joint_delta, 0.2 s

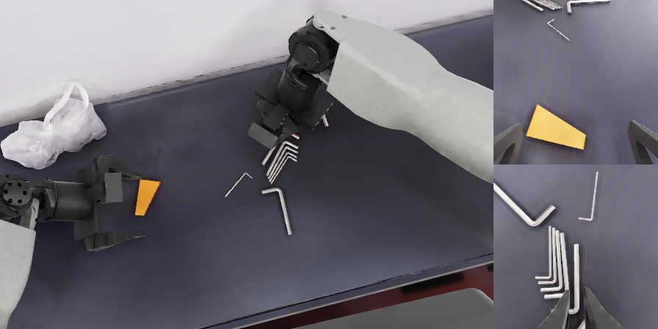R joints -37 -33 61 84 16 4 83, 488 -53 42, -33 30 -89, 71 70 -3, 12. L joints 2 42 -24 -92 3 -2 73, 422 188 40, -10 -79 -61, -99 12 1, 89. Camera 165 67 1258, 23 -5 -97, -21 -98 0

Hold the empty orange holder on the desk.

R500505519486473510486499 L539487473540492459537499
